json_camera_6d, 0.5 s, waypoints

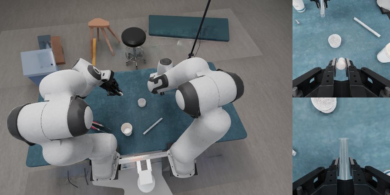R 113 -41 1150, 1 49 87, 2 -87 49, 19. L -183 -35 1039, 58 45 68, -9 87 -49, 18. Camera 1095, 0 -48 -88
{"right": {"position": [0.113, -0.041, 1.150], "rotation": [-1.000, -0.010, 0.020, 0.019, -0.869, 0.494], "gripper": 0.019}, "left": {"position": [-0.183, -0.035, 1.039], "rotation": [0.812, -0.218, -0.542, -0.093, 0.868, -0.487], "gripper": 0.018}}

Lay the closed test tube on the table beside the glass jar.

{"right": {"position": [0.042, -0.037, 1.078], "rotation": [-0.993, -0.112, -0.041, 0.078, -0.872, 0.484], "gripper": 0.000}, "left": {"position": [-0.199, -0.030, 1.037], "rotation": [0.691, -0.272, -0.670, -0.128, 0.866, -0.483], "gripper": 0.000}}
